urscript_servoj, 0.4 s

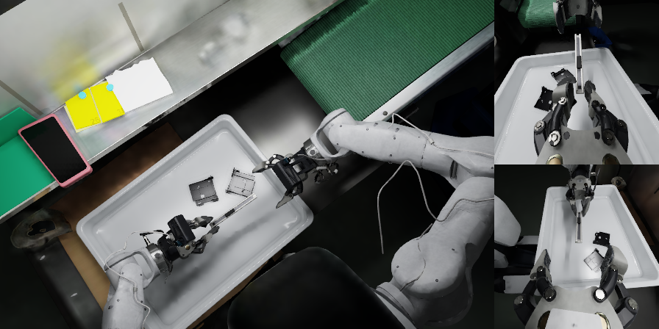R joints -37 -20 15 -98 -54 -50 -17, 337 -149 183, 3 93 -38, 100 -3 0, 101. L joints 59 -57 -42 -79 78 -56 20, 347 10 142, -5 -97 -23, -100 5 0, 16. Camera 204 3 1305, 19 -13 -97, -58 -81 0
servoj([-0.6529, -0.3418, 0.2623, -1.7147, -0.9424, -0.8647, -0.2916]) # right
rq_move(41) # right
servoj([1.0357, -1.0020, -0.7323, -1.3870, 1.3679, -0.9845, 0.3437]) # left
rq_move(222) # left

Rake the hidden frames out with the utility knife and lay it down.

servoj([-0.6532, -0.3853, 0.2498, -1.7122, -0.9193, -0.8363, -0.2561]) # right
rq_move(127) # right
rq_move(255) # left
